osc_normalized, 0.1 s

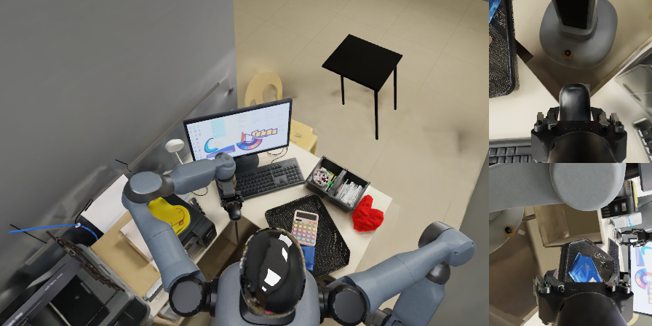R 104 -262 108, 55 64 -54, 45 32 84, 80. L 432 133 91, -20 -11 -97, -25 97 -6, 60. Camera -118 44 1400, 52 3 -85, 5 -100 -1

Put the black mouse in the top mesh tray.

[0.000, 0.000, 0.000, 0.000, 0.000, 0.000, -0.55, -0.061, -0.404, 0.093, -0.088, -0.053, -0.128, 0.14]
